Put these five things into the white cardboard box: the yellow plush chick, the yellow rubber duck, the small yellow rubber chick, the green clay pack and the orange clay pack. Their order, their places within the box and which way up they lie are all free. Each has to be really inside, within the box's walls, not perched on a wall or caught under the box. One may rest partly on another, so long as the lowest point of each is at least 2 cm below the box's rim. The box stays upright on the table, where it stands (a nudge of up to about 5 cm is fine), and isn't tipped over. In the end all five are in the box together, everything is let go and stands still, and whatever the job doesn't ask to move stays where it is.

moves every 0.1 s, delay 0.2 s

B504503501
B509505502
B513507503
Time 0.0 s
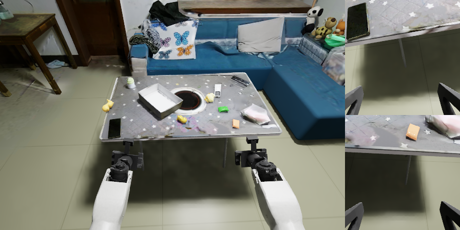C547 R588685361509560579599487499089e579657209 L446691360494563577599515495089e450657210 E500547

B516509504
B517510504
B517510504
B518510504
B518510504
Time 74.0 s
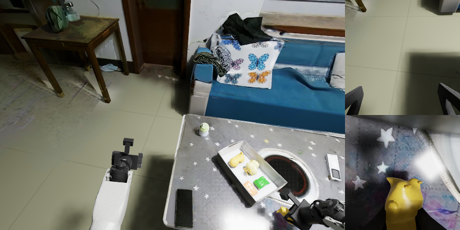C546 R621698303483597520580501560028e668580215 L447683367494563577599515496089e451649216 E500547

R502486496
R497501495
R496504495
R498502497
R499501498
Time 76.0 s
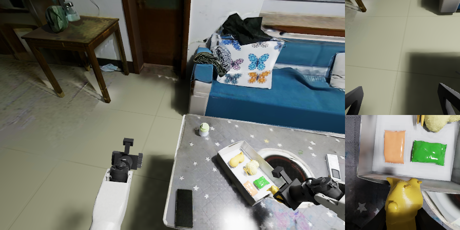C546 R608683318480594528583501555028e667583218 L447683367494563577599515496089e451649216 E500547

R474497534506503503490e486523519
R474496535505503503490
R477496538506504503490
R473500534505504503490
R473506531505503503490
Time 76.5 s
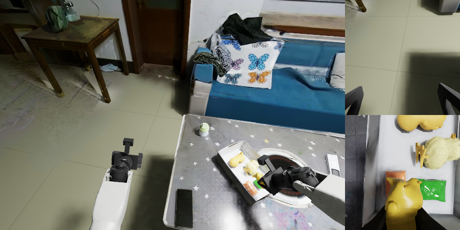C546 R595683334479590537587500550028e659598226 L447683367494563577599515496089e451649216 E500547

R474511529505503503490e481521520
R485506520504502502490e491507517
R491508516
R498510517
R497516515
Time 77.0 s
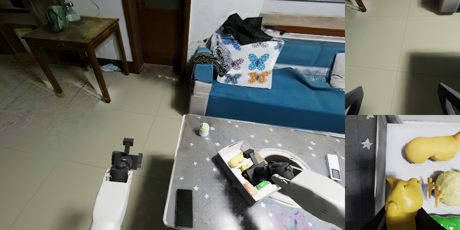C546 R584688345477587543589501546028e650608233 L447683367494563577599515496089e451649216 E500547

R492511507
R495508504e498499508
R498507503e501496507
R503505506
R506504507
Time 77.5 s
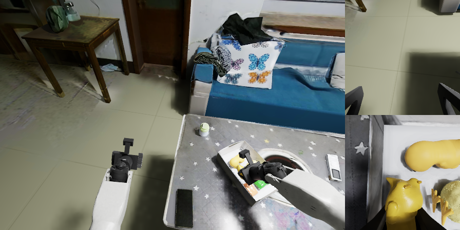C546 R582695348477587543589501545028e647611236 L447683367494563577599515496089e451649216 E500547

R503505504
R501505502500500500519
R500506502500500500519
R499506503501500500517
R499503503e501496506
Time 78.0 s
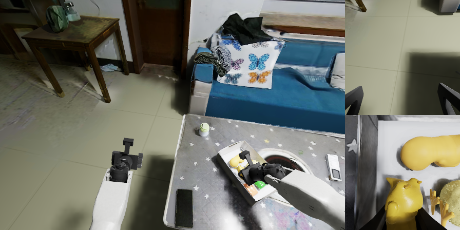C546 R584698349478587544589500545029e647611237 L447683367494563577599515496089e451649216 E500547

R499501502e503495505
R501497503
R501498502
R501498502
R501498501
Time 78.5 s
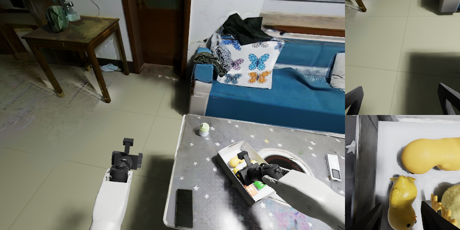C546 R583700350478587544589499545045e647611239 L447683367494563577599515496089e451649216 E500547

R502499501
hold
hold
hold
R500482500
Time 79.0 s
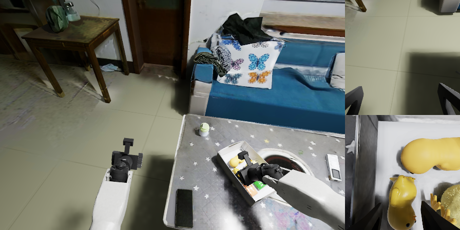C546 R583699350478587544589500545045e647610239 L447683367494563577599515496089e451649216 E500547

R500464500
R505447492500499499512
R508441485501499499512
R512445472501500499540
R515454461500500499534
R510477469498499499522
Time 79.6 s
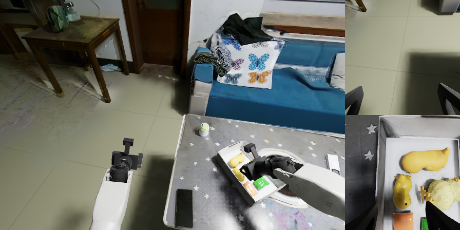C546 R584679347477586546590500545062e654602236 L447683367494563577599515496089e451649216 E500547

R506495486e510484495
hold
R499499501
R500497503
R499498502
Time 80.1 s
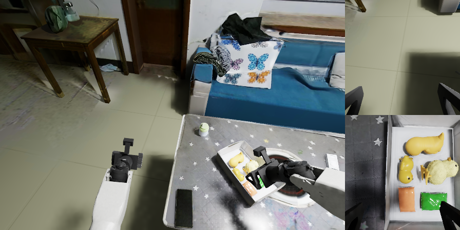C546 R587671337477587543589501546089e662591230 L447683367494563577599515496089e451649216 E500547

hold
hold
hold
hold
hold
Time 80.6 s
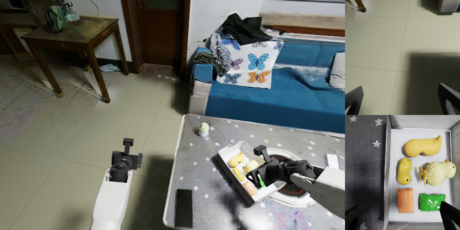C546 R587670337477587544589500545089e662591230 L447683367494563577599515496089e451649216 E500547

hold
hold
hold
hold
hold
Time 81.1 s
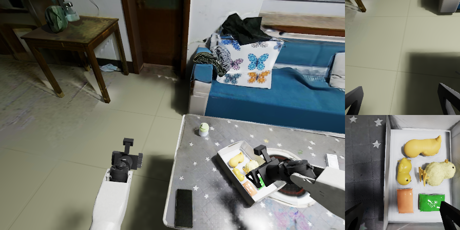C546 R587670338478587544589500545089e662591230 L447683367494563577599515496089e451649216 E500547

hold
hold
hold
hold
hold
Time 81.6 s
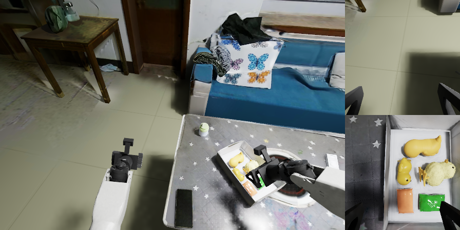C546 R587670338478587544589500545089e662591230 L447683367494563577599515496089e451649216 E500547

done
